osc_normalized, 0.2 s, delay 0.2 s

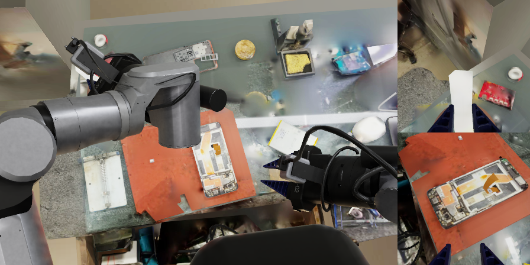R 269 -119 91, 26 73 -63, 94 -33 1, 28. L 489 191 170, 49 58 -65, 77 -64 1, 19. Camera 144 34 1090, 22 -3 -97, -14 -99 0

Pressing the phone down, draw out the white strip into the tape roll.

[0.000, 0.000, 0.000, 0.000, 0.000, 0.000, 0.47, -0.002, 0.002, -0.038, 0.000, 0.000, 0.000, 1.00]
